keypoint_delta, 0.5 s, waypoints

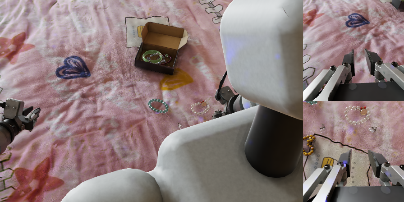R 209 940 533, -13 94 32, 92 0 39, 33. L -365 887 542, 15 62 77, 98 1 -20, 19. Camera 1021, -1 84 54, 100 1 0

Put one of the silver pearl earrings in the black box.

R487532559544499535542500479 L500500500505500499496500501
